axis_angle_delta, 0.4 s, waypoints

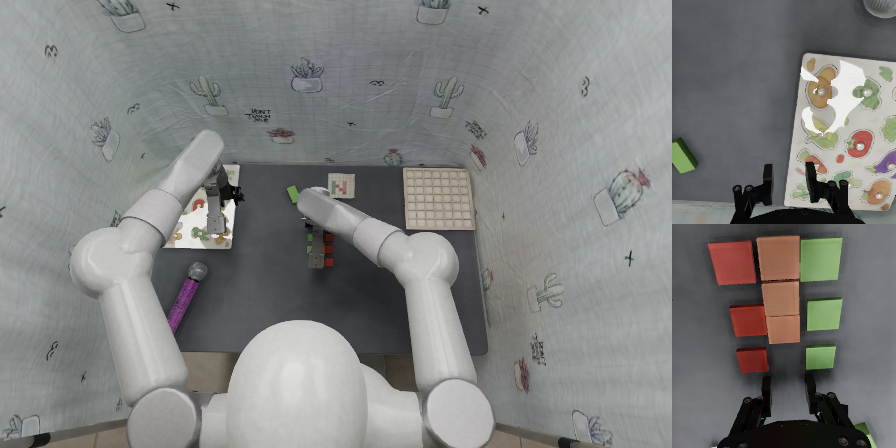R 514 9 17, 14 0 -99, 1 100 0, 31. L 544 266 144, 0 0 -100, -13 99 0, 31. Camera 64 -27 1223, 36 -1 -93, 0 -100 1

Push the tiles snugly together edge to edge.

right position: -0.2 -0.1 -0.2; rotation: -0.02 0.96 -0.28 0.3; gripper: 3.0
left position: 0.0 0.0 0.0; rotation: 0.99 0.06 -0.11 0.1; gripper: 3.0
